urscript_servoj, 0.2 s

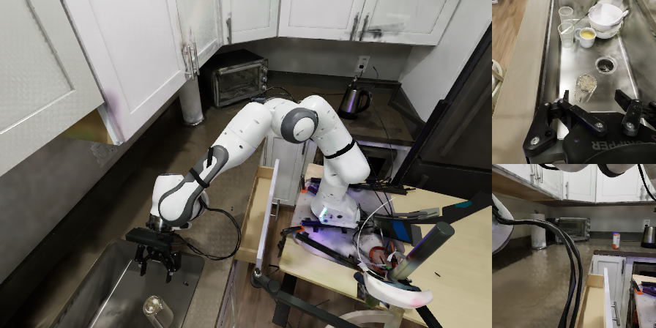R joints 28 39 21 -96 46 149 88, 488 596 238, -10 66 -75, 99 14 0, 88. Camera 97 784 1030, 27 -69 -67, -93 -37 0
servoj([0.4820, 0.6749, 0.3587, -1.6750, 0.7950, 2.6084, 1.5344])
rq_move(0)

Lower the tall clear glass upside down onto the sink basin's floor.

servoj([0.4830, 0.6818, 0.3577, -1.6649, 0.7913, 2.6065, 1.5359])
